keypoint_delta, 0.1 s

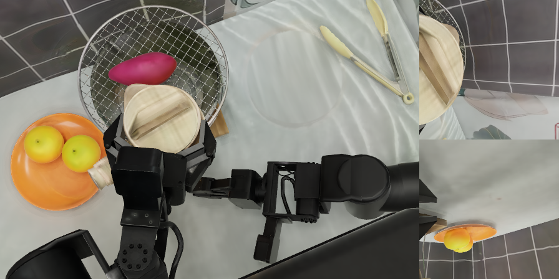R -22 789 48, -92 40 6, -38 -90 23, 16. L -62 550 132, 7 39 92, 100 0 -8, 102. Camera 841, 0 98 18, 100 0 0

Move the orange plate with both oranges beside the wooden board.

R530504510498498502497490507 L523501511483499496548501503
